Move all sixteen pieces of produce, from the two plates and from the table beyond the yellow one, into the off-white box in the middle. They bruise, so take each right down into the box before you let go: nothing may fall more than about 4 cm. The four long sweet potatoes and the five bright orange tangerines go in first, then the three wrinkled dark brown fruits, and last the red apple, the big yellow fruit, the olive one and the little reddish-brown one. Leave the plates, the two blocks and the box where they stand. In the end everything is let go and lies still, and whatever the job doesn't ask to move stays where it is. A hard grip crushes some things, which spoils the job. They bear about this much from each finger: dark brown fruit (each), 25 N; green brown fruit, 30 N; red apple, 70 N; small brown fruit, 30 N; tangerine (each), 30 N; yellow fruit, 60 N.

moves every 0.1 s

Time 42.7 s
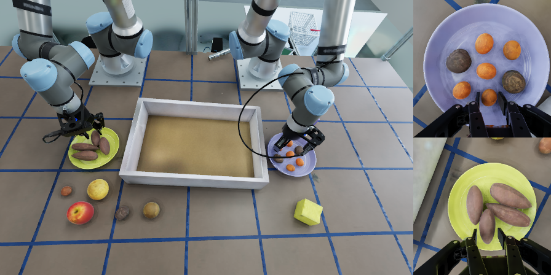C560 R400673343500600500410500457045 L588678338501600500426501433034

R500516500
R501511501 L500491500500500500494
R501508501 L500481500
R501505501500500500464 L500463500
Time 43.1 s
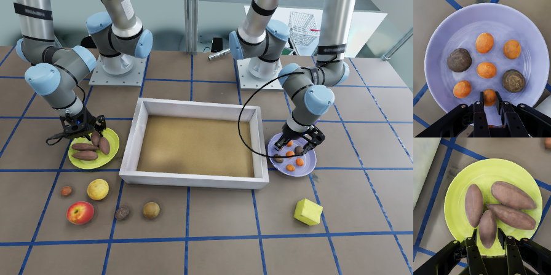C560 R400676343500600500410500457045 L588677339501600500426501433025

R500502500500500500464 L501446499
R500501500500500500464 L501446499
L501450499
R500491500500500500474 L501464499
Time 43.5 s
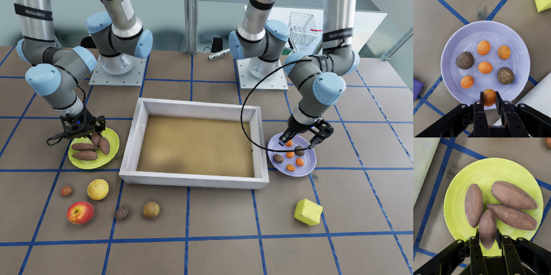C560 R400676343500600500410500457034 L588666339501600500426501433025

R500482500500500500475 L501475499
R500464500500500500475 L501484499
R500448499500500500475 L501490500
R500447499 L500494500
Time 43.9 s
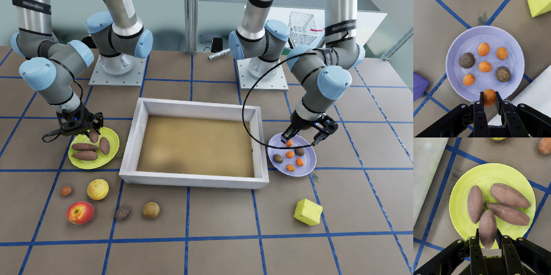C560 R400670343500600500410500457034 L588661339501600500426501433025

R500452499 L500496499
R500465500 L500497499
R500476500 L500498499
R500485500 L500498499
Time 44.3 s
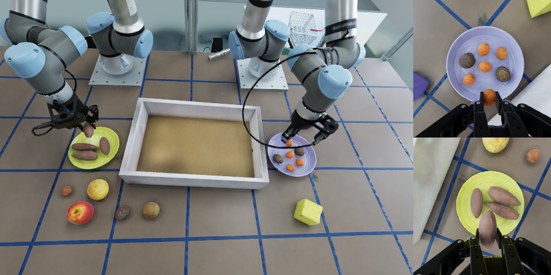C560 R400660343500600501410500457034 L588661339501600500426501433025

R500491499
R500495499
R500497499
R500498499
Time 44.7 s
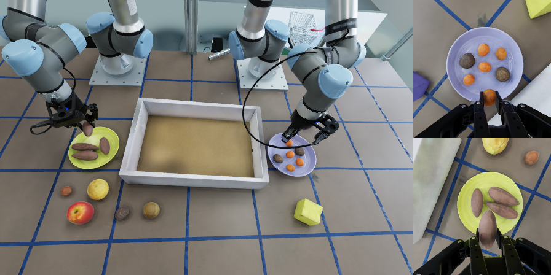C560 R400659343500600501410500457034 L588661338501600500426501433025

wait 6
R500493500500502500490 L500493500500503500500
R500486500500503500490 L500485500500506500500
R511468503500506500490 L490468504500513500500
R523453506500509500490 L480452508500519500500
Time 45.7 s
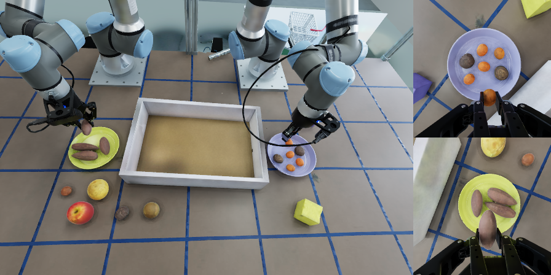C560 R401655343500600500409500459034 L587657339501600500423501436025

R549451512500513500490 L455449518500526500500
R571454518500516501490 L434451527500531500500
R591467523500519501490 L415465535500536500500
R603478526500521501490 L403477540500538500500
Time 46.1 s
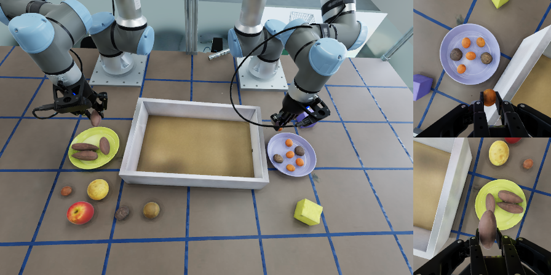C560 R416644346500600500404500471034 L573646344501600500410501457025

R610488528500522500490 L398497543500539500500
R613495529500522500490 L397514544501538500500
R612507529500520500490 L408539539501533500500
R611519529500519500490 L420558534500529500500
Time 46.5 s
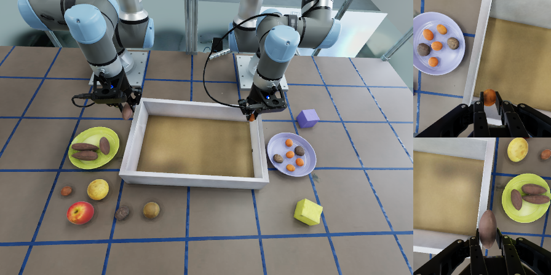C560 R443643353500600500401500489034 L549648353501600500401501486025

R599541525500516500490 L442572526500521500500
R587560523500513500490 L460578519500515500500
R564572517500509500490 L476573513500509500500
R544580514500505500490 L487566508500505500500
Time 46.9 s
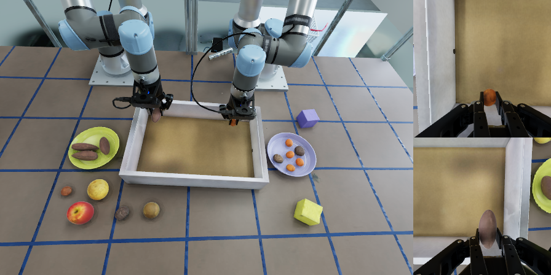C560 R464654358500600500400500500034 L537666358501600499400501501025

R526575510 L493551505
R514568506 L497538503
R506553504 L499525502501501500515
R502541503 L500515501501500500515
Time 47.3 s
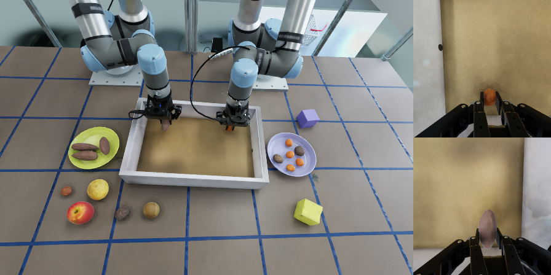C560 R469670359500600499400500502034 L536676358501600499400501502025

R500527502501501501514 L500508501501500500515
R499517502501500501509 L500504501500500500515
R499510502501500501509 L500502501500500500506
R499506502501500500509
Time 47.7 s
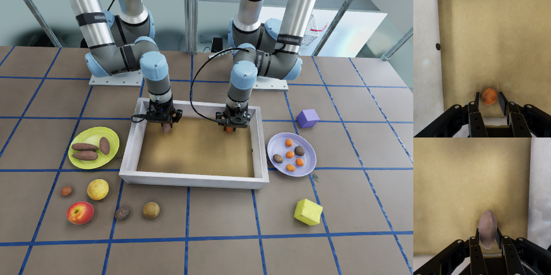C560 R470675359500600500400500502040 L536677358501600500400501502040

R499504502500500500509
R499503501
R499502501
hold
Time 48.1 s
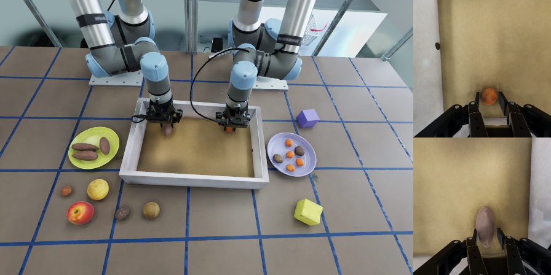C560 R470676360500600500400500502043 L536677359501600500400501502039

hold
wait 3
R500492500 L500493500
R500485500 L500486500
R499464499 L501465499
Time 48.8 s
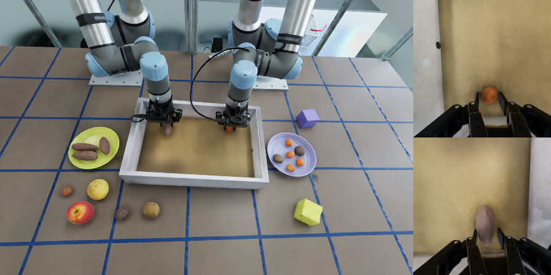C560 R469675360500600500400500502043 L536676359501600500400501502039

R498444498 L502446497
R487425494 L513426492500497500500
R476411490500498500500 L524412488500494500500
R454415483500496500500 L545415478500484500500
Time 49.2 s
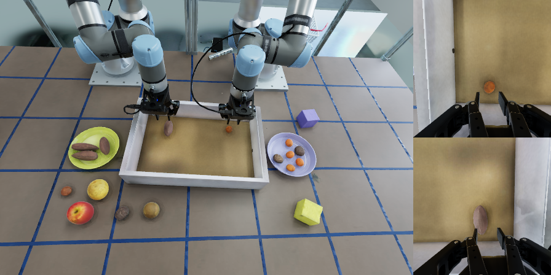C560 R466659359500600500400500501043 L539661357501600500400501500039

R435423477500494500500 L562423471500474500500
R417443471500492500500 L579443463499461500506
R405461468500490500500 L591461458499451500506
R397478465500489500500 L599477454499441500506
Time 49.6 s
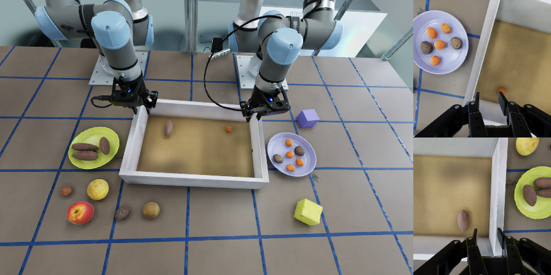C560 R448645352499600501400499495043 L556646349501600500404501472041

R393489464500488500500 L603488452500435500506
R396500465499487500500 L604503452500431500500
R399509466499488500500 L604515452500429500500
R417520472499489500500 L592534459500431500500
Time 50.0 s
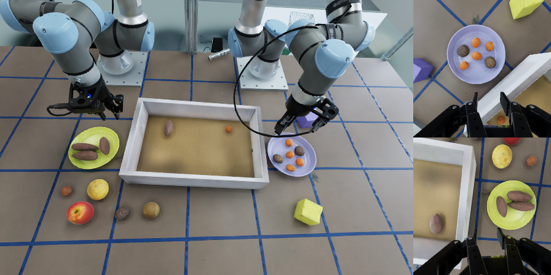C560 R424644343499600500401500485043 L580646338501600501434501425045

R433530478500490500500 L580550464500434500500
R456531486500493500500 L557558475500442500500
R473529492500495500500 L538561483500450500500
R486521496 L522551490500464500500
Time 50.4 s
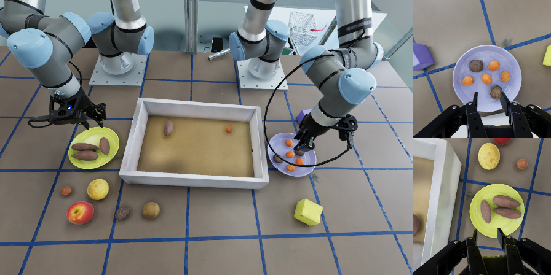C560 R411651339499600500402499479043 L595658331500600501478501402045

R493513498 L512542496500475500500
R497507499 L506528498500485500500
R499504500 L503517499500492500500
L502509500500496500500
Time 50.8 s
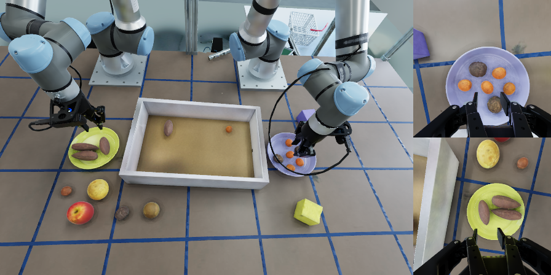C560 R410653338499600500403499478043 L597666330500600501494501400045

L501505500
L501502500
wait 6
R500506499 L500509500
R500512499 L500518501
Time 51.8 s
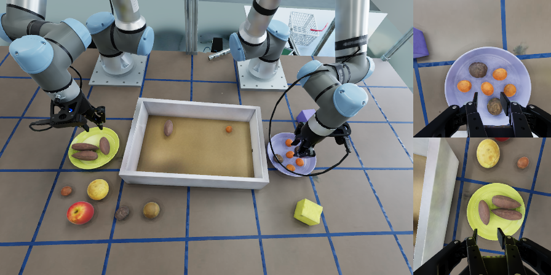C560 R410654338499600500403499478043 L598667330500600501495501400045

R500526499500502500500 L500528501
R501539500 L500535501
R501545500500503500500 L500531500
R501548500 L500526500
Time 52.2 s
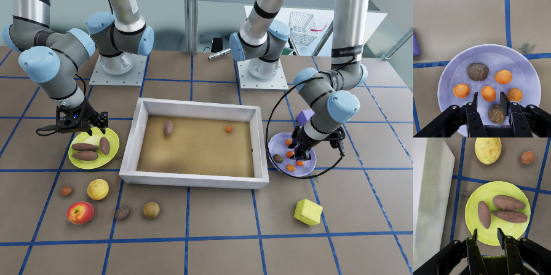C560 R410662338499600500402499479043 L598675330500600501495501400045

R501545500 L500518500
R501542500 L500512500
R500535500 L500507500500500500482
R500530501 L500503500500500500482
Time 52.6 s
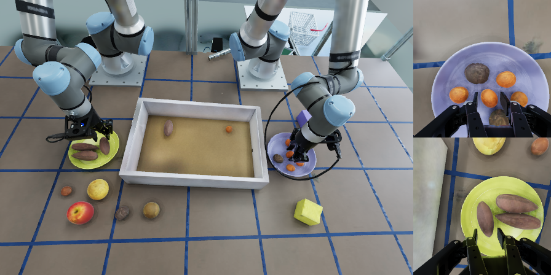C560 R410672338500600500402500480043 L598678330500600501495501400045

R500522501 L499501500500500500482
R500515501
R500510500 L499491500500500500492
R500507500 L500482500
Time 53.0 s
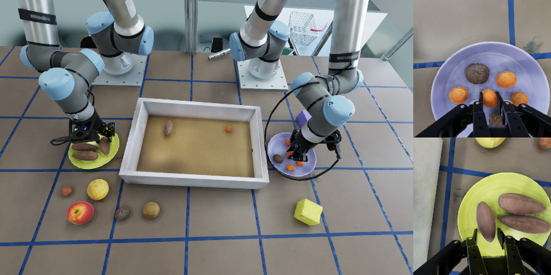C560 R410676338500600500402500480043 L598678330500600501495501400027

R500504500500500500466 L500463500
R500502500500500500466 L500446499
R500501500500500500466 L500446499
L500450499
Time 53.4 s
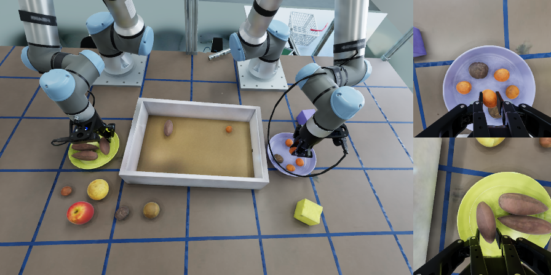C560 R410677338500600500402500480032 L598668330500600501495501400027

R500491500500500500475 L500464499
R500482500500500500478 L501475499
R500463500500500500478 L501484499
R500446499500500500478 L501491499
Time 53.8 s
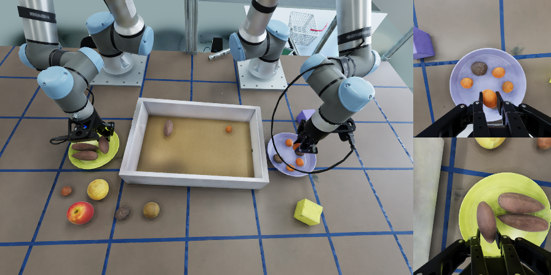C560 R410673339500600500402500480031 L598662330500600501495501400027

R500446499 L501494499
R500450499 L501496499
R500463499 L501497499
R500475499 L500497499
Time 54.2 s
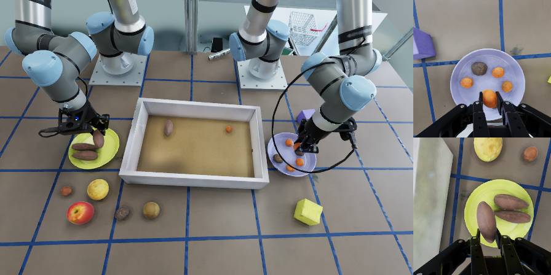C560 R410662339500600501402500480031 L598661330500600501495501400027

R500484499
R500491499
R500494499
R500496499
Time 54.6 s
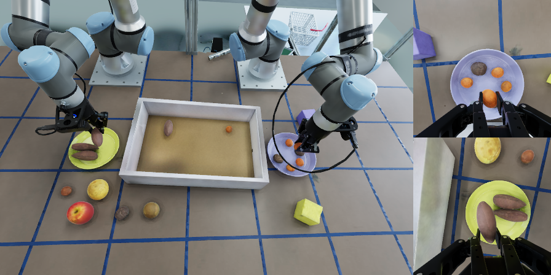C560 R410659339500600501402500480031 L598660330500600501495501400027

R500497499
R500497499
hold
hold
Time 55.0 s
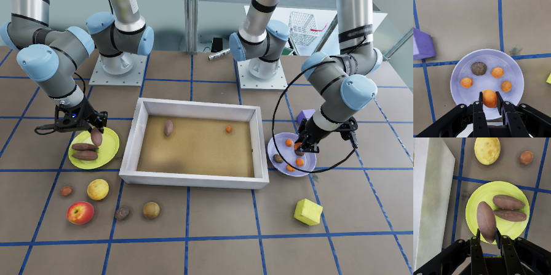C560 R410659338500600500402500480031 L598660330500600501495501400027

hold
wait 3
R500493500500501500490 L500493501500506500500
R500485500500502500490 L500484501500511500500
R513467496500504500490 L486466505500526500500
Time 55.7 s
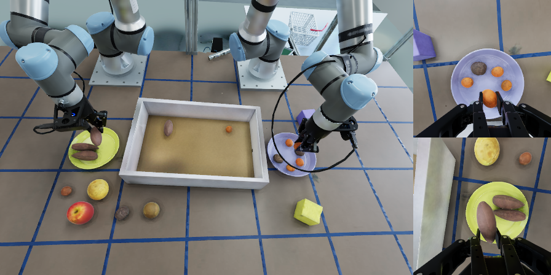C560 R410657338500600500402500481031 L597659330500600501491501400027

R526451493500506500490 L472449508500538500500
R553450485500508500490 L445449515500553500500
R575454478500509500490 L422453522499564500500
R594467473500510500490 L403467528499572500500
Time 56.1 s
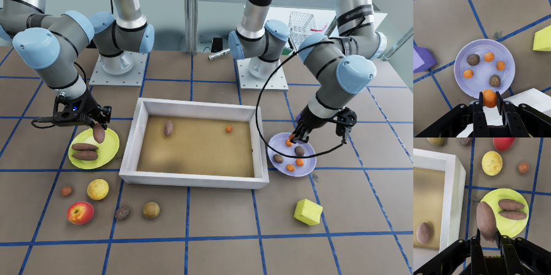C560 R421646335500600500401500487031 L586648333500600501453501412027

R606480470500511500490 L391479532499578500500
R612498469500511500490 L385495535500578500500
R614511469500511500490 L383507536500577500500
R604536472500509500490 L393531533500568500500
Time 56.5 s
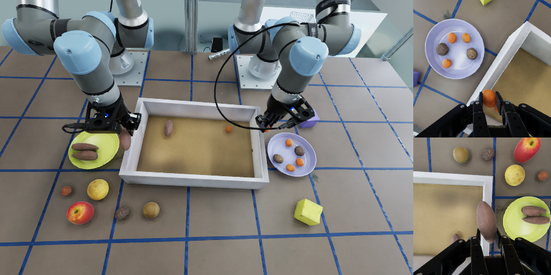C560 R447643327500600500400500496031 L559645340500600500410500457027

R594556474500508500490 L403552530500559500500
R571572481500506500490 L426570523500543500500
R551582486500504500490 L447581518500529500500
R531578492 L467578512500517500500
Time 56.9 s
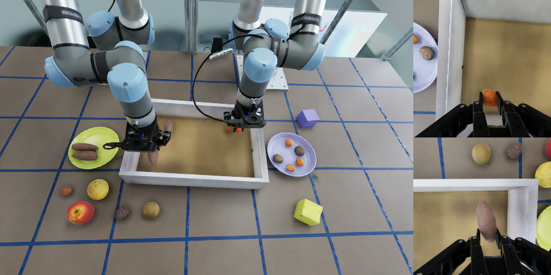C560 R466658322500600500400500501031 L539660346500600499400500496027

R517571496 L482572508500509500500
R508556499 L491556505500505500500
R503543501 L496542503
R501528501501500501514 L498527502500501500514
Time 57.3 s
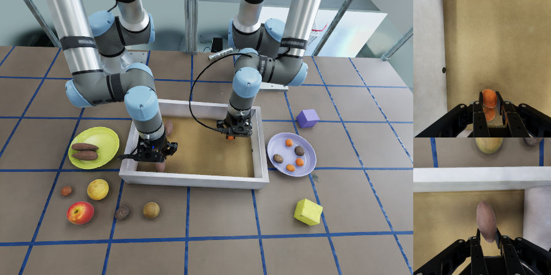C560 R469672321500600500400500502031 L536674347500600499400500502027

R500518501501500501512 L499516501500501500514
R499511501501500501512 L500508501500500500514
R499506501500500500512 L500504501500500500514
R499504501500500500511 L500502501500500500506
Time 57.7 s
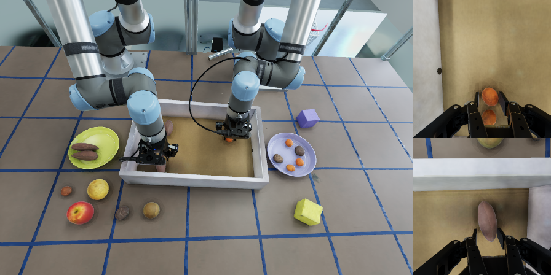C560 R469675321500600500400500502043 L536677347500600499400500502042

R499503501
R499503502
R499502501
hold
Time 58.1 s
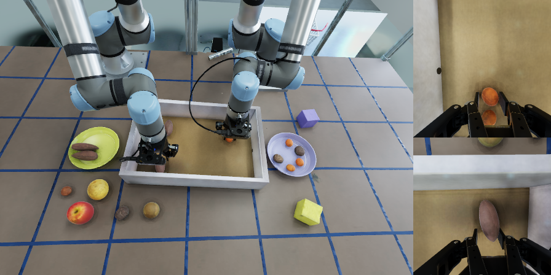C560 R469676322500600500400500502043 L536678347500600499400500502042

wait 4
R501492500 L500491499
R501485500 L500483499
R499463500 L502459499
R498442499 L505437498
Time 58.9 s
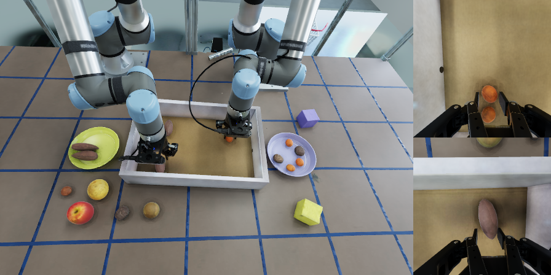C560 R468673322500600501400500502043 L536674347500600500400500502042

R486423503499498501500 L521418498
R475410507499496501500 L536406497
R452414514497488504500 L562415496
R432422520496481506500 L583427495500499500500
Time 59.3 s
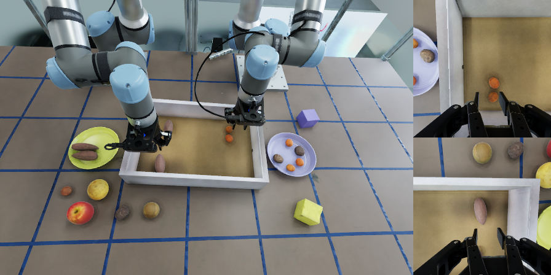C560 R463654323498600500400498498043 L544654347500600500400500502042

R414443525494471509514 L602450495500498500500
R401463530493463511514 L614468494
R394478533492456513514 L620488494500497500500
R390488533491451515514 L622503495500497500500
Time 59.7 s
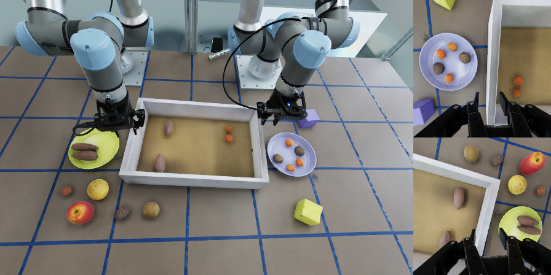C560 R440643329492599493405490470054 L570645345500600500400500500042

R388495534490448516506 L612527496500497500500
R388499533490447517500 L601546497500497500500
R392507530490449516500 L574559498500497500500
R396513526491451516500 L551566499
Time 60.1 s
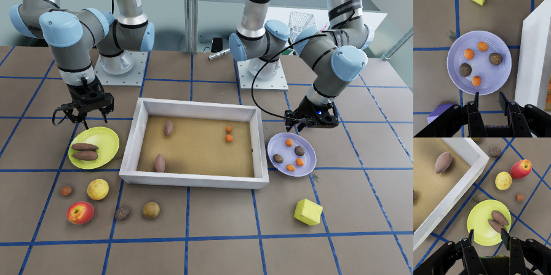C560 R413643337485597479428475435057 L594654344500600500400500498042

R414522517492457514500 L530557500
R431530509493463512500 L517547501
R453529502494473509500 L509531501
R471527498496482506500 L504519501
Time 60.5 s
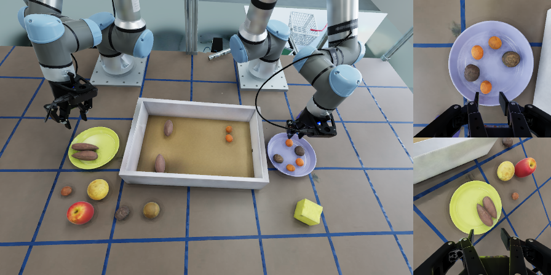C560 R395649339484594468455465418057 L599665344500600500400500497042

R484519498498489504500 L502510500
R492512498499494502500 L501505500
R496506499499497501500 L501502500
R498503499
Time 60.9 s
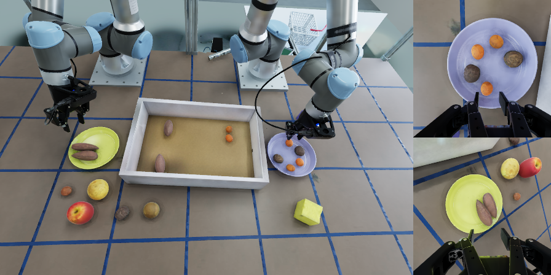C560 R392653339484593466462463415057 L599667344500600500400500497042

hold
hold
hold
hold
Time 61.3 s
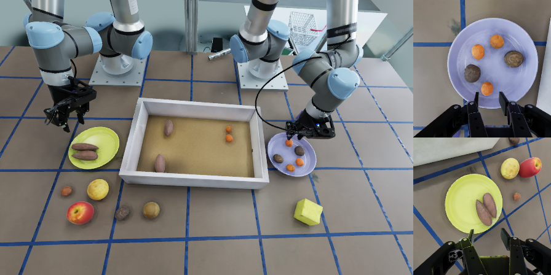C560 R392653339484593466462462415057 L600667344500600500400500497042

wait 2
R499506498 L500508500
R498512496 L501516500
R496524491 L501525500
R494535487 L500532500
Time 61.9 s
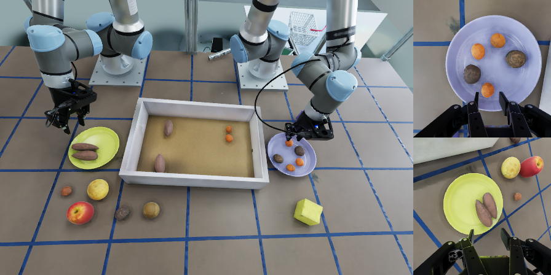C560 R391656337484593465462462415057 L600670344500600500400500497042

R493541485 L500529501
R492544484 L500524501
R493541485 L500517501
R493538487 L500512500
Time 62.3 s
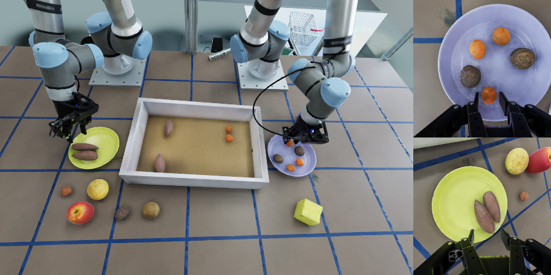C560 R390666334484593466462462415057 L600677344500600500400500497042

R494532488 L500507500500499500484
R495526489 L500503500500499500484
R496519492 L500501500500499500484
R497513494
